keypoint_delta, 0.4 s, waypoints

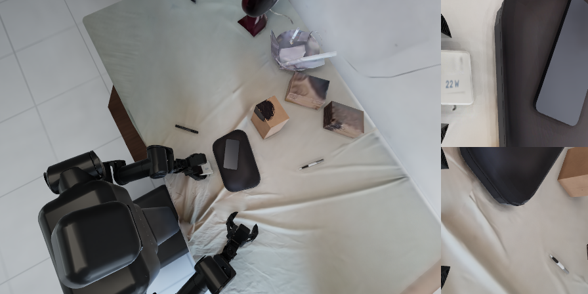R 125 1129 -68, 42 66 62, 84 -3 -55, 94. L -86 1210 181, 51 85 10, 24 -3 -97, 87. Camera 1263, 0 97 23, 100 0 0

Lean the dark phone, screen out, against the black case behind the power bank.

R496494631454517482476515523 L443467549533439458565481449
